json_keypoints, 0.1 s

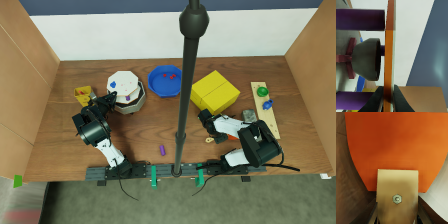R 174 -255 19, 16 -41 -90, -95 -30 -3, 32. L 363 305 174, 86 -50 0, 0 -1 100, 8. Camera -189 46 992, 47 -1 -88, -4 -100 0
{"right": {"points": [154.3, -205.6, 126.1, 198.7, -247.3, 19.5, 149.0, -263.1, 17.7]}, "left": {"points": [259.2, 365.8, 174.4, 362.8, 305.2, 188.1, 362.9, 305.4, 160.3]}}

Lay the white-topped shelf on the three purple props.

{"right": {"points": [155.4, -207.7, 122.6, 181.5, -254.3, 14.6, 162.3, -260.2, 14.4]}, "left": {"points": [260.0, 365.7, 171.4, 363.7, 305.2, 180.6, 363.6, 305.3, 160.6]}}
